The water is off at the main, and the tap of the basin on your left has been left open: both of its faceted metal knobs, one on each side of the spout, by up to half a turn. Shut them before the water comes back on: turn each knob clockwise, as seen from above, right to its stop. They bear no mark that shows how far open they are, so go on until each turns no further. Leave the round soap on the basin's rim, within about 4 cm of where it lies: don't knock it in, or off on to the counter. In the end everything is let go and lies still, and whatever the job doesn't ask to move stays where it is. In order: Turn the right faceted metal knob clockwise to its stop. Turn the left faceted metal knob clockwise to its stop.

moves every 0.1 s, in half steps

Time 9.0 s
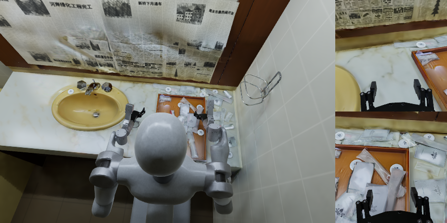C562 R562772393493561579600503507072e578759266 L457773402524531592597497475070e426758264

L490502509498498502500e500502508
L462508534494490506500e504510532
L421512566491478513500e505518564
L387508590487468517500e509522592
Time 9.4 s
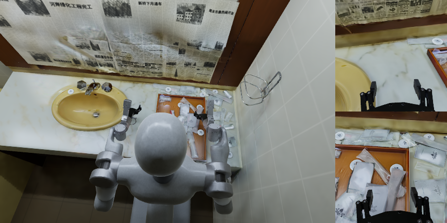C562 R562772393493561579600503507072e578759266 L446777410512539591599502486070e427760272

L363496601485460517500e512518614
L349480602483456515500e515510629
L349466590481456511500e515496637
L360452574480456507500e513484633
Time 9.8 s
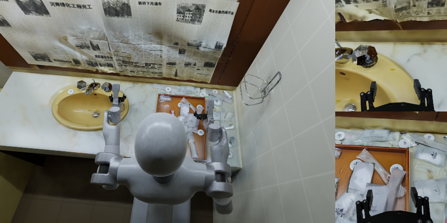C562 R562772393493561579600503507072e578759266 L415775427480553583598514515070e429761297

L381448554482462505500e512474622
L408450539484470501500e512470604
L435458523488476499500e510472580
L465470514494486498500e507480550
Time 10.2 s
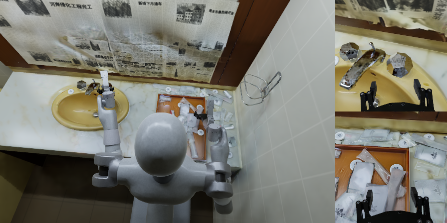C562 R562772393493561579600503507072e578759266 L397766434463561570593518533070e431756315

L488488507e503492520
L498498502
hold
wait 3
L491520523
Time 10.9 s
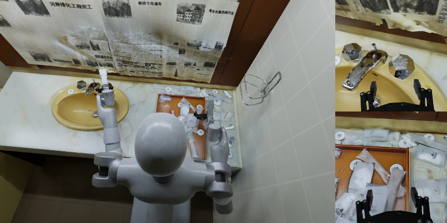C562 R562772393493561579600503507072e578759266 L396766435463561570592517534070e431755318

L484538545500498500500
L488528533
L490526535
L482534547
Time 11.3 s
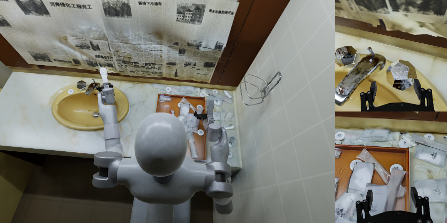C562 R562772393493561579600503507072e578759266 L394773443462561569592517535070e431752322

L486528533498498500500
L498516534
L507514548
L502518532
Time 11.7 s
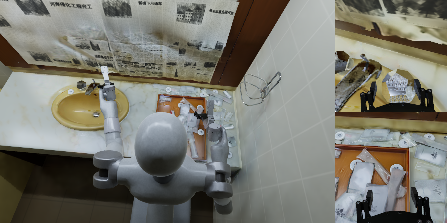C562 R562772393493561579600503507072e578759266 L393778451461562569592517536070e431749328

L490518507
L477518487
L469518480
L477512477
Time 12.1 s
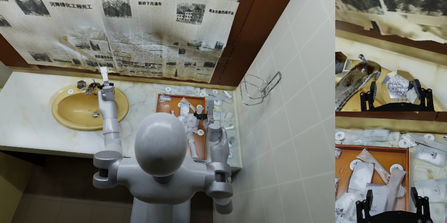C562 R562772393493561579600503507072e578759266 L392779451464561570593516534071e429749327

L482512471
L482510467
L482510467
L482504469
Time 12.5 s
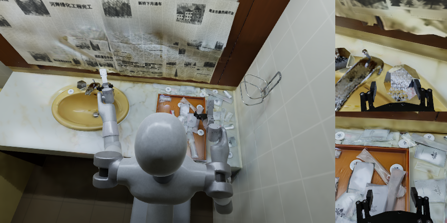C562 R562772393493561579600503507072e578759266 L391779447463561570592516535071e429751324

L484500469
L491492472
L499484480
L495452480
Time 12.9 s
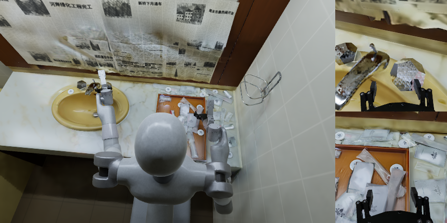C562 R562772393493561579600503507072e578759266 L390776441462562568592517536071e429753321

L489428475
L489448485
L494482496
hold
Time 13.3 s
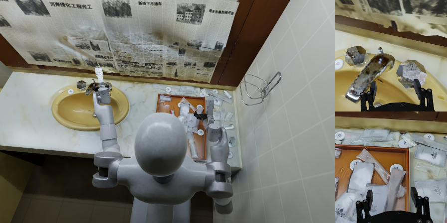C562 R562772393493561579600503507072e578759266 L388768439461562569592517536071e428752321

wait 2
L509518522
L520536543
L529542555
L523532559
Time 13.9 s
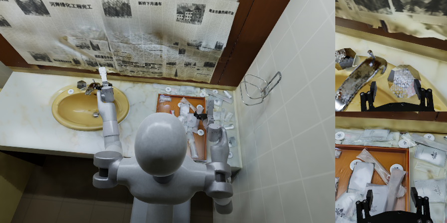C562 R562772393493561579600503507072e578759266 L391776447461562568592517536071e430750325

L513522561
L500516536
L490516509
L479518489
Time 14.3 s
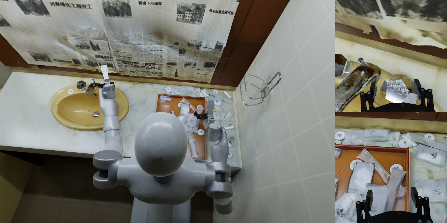C562 R562772393493561579600503507072e578759266 L391779453462562569592517536071e430747330

L471516482
L481512473
L484512463
L484510459496496504500
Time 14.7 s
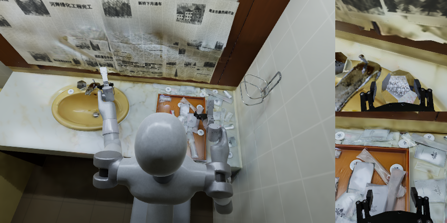C562 R562772393493561579600503507072e578759266 L392779450464560571593515534071e429749326

L484510459496496504500
L482506461496496502500
L482502465496496502500
L488494471
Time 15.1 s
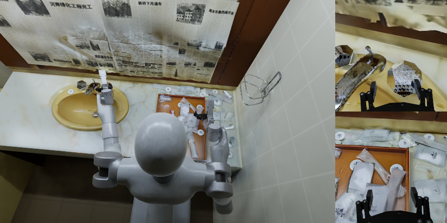C562 R562772393493561579600503507072e578759266 L390779444462561570592517535071e429752322

L497486476
L495454478
L491428474
L489446487
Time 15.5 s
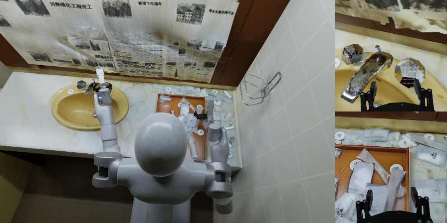C562 R562772393493561579600503507072e578759266 L389770439461562569592518536071e428753320

L494480496
hold
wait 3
L509518522
L522536543
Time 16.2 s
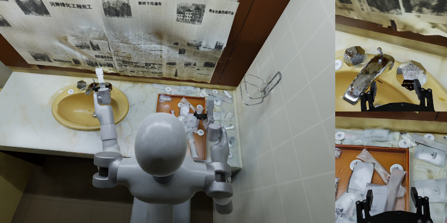C562 R562772393493561579600503507072e578759266 L389771441461561569592518536071e428752322

L533542548
L525530551
L517522553
L504518532
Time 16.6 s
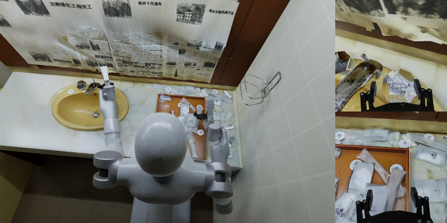C562 R562772393493561579600503507072e578759266 L393777451461561569592518536071e431749328

L494520508
L479518489
L471516482
L479512477
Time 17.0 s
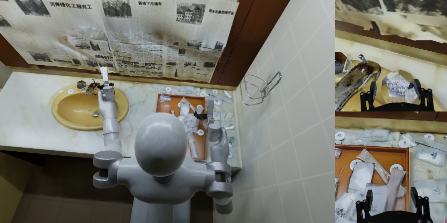C562 R562772393493561579600503507072e578759266 L392779451464560571593516534071e429749327

L482512471
L482510469496496502500
L482510469496496502500
L482504469496496502500
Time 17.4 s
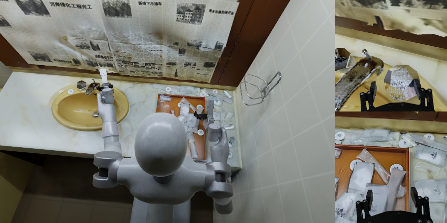C562 R562772393493561579600503507072e578759266 L391779446463561571593516534071e429751323

L484500469
L493490474
L501484482
L499452482
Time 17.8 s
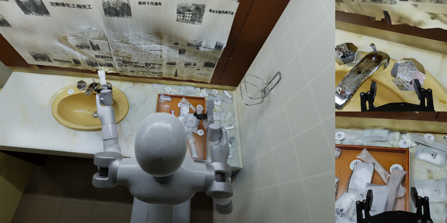C562 R562772393493561579600503507072e578759266 L390776441462562569592517535071e428753321

L493428474
L489446487
L494482496
hold
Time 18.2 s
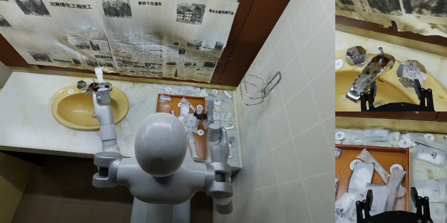C562 R562772393493561579600503507072e578759266 L388768439461561569592518536071e427753321

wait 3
L511518523
L522536545
L533542554
L523532557
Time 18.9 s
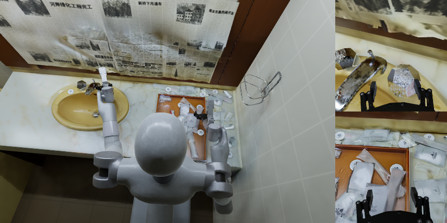C562 R562772393493561579600503507072e578759266 L392775447461561569592517536071e430751325

L515522559
L500518536
L492518508
L479518489
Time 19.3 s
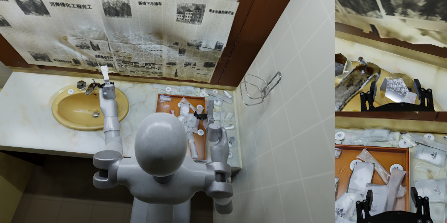C562 R562772393493561579600503507072e578759266 L392779452462561569592517536071e430748329

L471516482
L481512475
L484512467
L484510461496496502500
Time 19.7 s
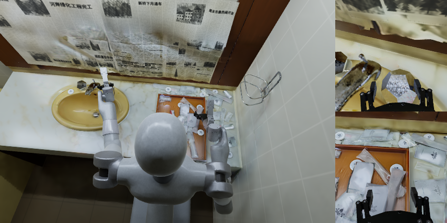C562 R562772393493561579600503507072e578759266 L392779450464560571593515534071e429750326

L484510461494496502500
L482506465494496502500
L484500467
L491492472
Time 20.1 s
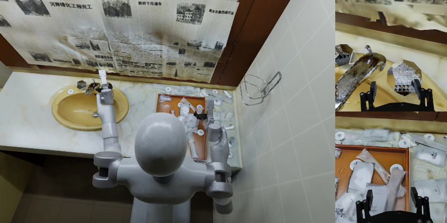C562 R562772393493561579600503507072e578759266 L390779443463562569592517535071e429752322

L497484478
L497452480
L491430474
L489446487
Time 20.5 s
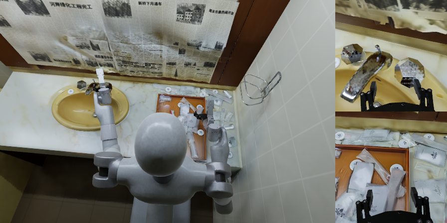C562 R562772393493561579600503507072e578759266 L389770439462562568592517535071e428753320

L494482498
hold
hold
L511518521
L522536543
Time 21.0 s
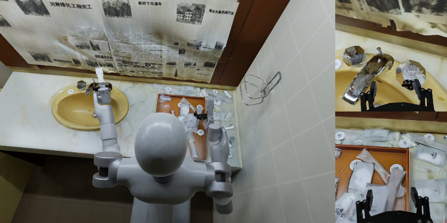C562 R562772393493561579600503507072e578759266 L389771441462562569592517536071e428752322

L531542548
L523530549
L515522551
L502518532
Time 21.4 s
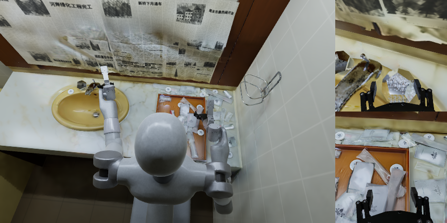C562 R562772393493561579600503507072e578759266 L393777451462562569592517536071e430749328

L492520508
L479518489
L471516482
L479512477
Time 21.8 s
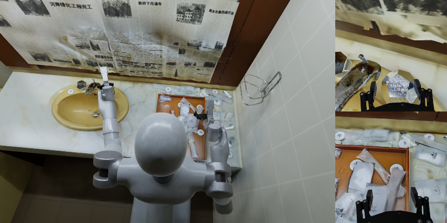C562 R562772393493561579600503507072e578759266 L392779451464561570593515534071e429749327

L482512471
L484510469498496504500
L484510469
L486506469
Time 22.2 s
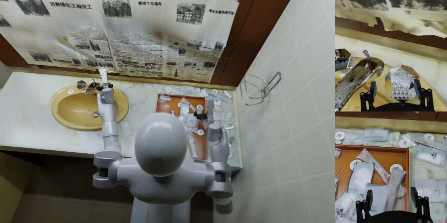C562 R562772393493561579600503507072e578759266 L391779447463560571593516534071e429751323

L486502469494498502500
L493494472
L497486478
L497454478
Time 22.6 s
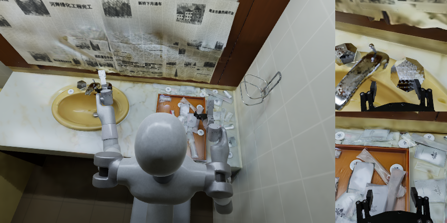C562 R562772393493561579600503507072e578759266 L390776441462562569592518535071e428753321

L491428474
L489446487
L494480498
hold
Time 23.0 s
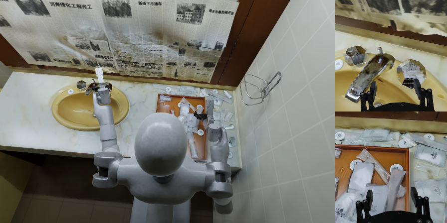C562 R562772393493561579600503507072e578759266 L389769439462562569592518535071e426752320

hold
L488502503500498500500e496498502
L457504512500494498500e483488513
L415504521500490496500e467472528
L381502522502488494500e454460535
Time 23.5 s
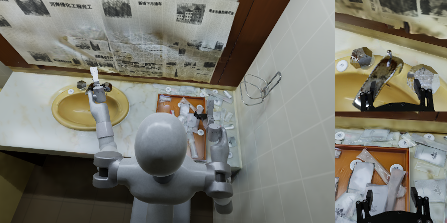C562 R562772393493561579600503507072e578759266 L378770442461563567591516539071e422749324

L361500517502484492500e446452535
L354496506504482492500e446446535
L370492499505482490500e451448527
L395494492503484490500e461456520
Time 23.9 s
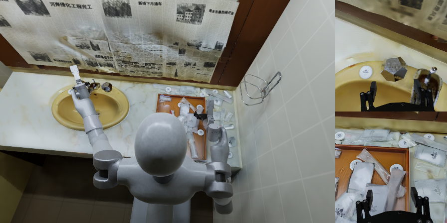C562 R562772393493561579600503507072e578759266 L351770443457564564587509549071e413740329

L434494494502490494500e475470513
L472496497e490488507
L494498500
hold
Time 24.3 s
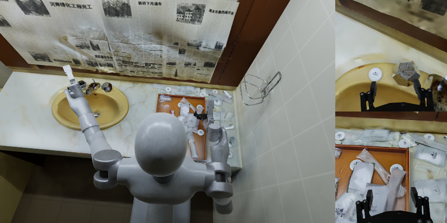C562 R562772393493561579600503507072e578759266 L345770442457564563585507552071e410736331

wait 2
L503518524506500504500
L505538548510502507500
L513548549506502506500
L507532550510502505500
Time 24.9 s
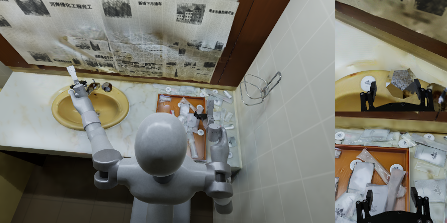C562 R562772393493561579600503507072e578759266 L345776450454558567585507552071e412733335

L501520554515500509500
L496524528508500506500
L494524504
L481518485
